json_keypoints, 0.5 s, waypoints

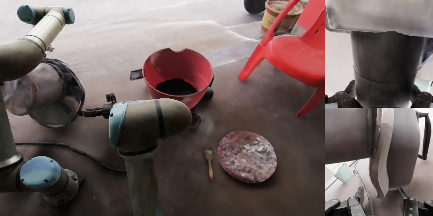R 323 353 143, -26 94 -24, 73 3 -68, 57. L 418 736 211, -72 16 -68, -69 -5 72, 82. Camera -73 -208 975, 55 21 -81, 36 -93 0
{"right": {"points": [353.7, 240.7, 171.2, 294.7, 352.0, 169.1, 350.9, 354.3, 116.8]}, "left": {"points": [504.1, 717.6, 292.5, 382.9, 733.8, 247.3, 453.5, 739.1, 174.3]}}

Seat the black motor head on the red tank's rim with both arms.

{"right": {"points": [350.8, 245.1, 169.4, 291.5, 356.4, 167.5, 348.3, 358.7, 114.7]}, "left": {"points": [503.0, 717.2, 291.4, 381.6, 733.3, 246.4, 452.6, 738.7, 173.0]}}
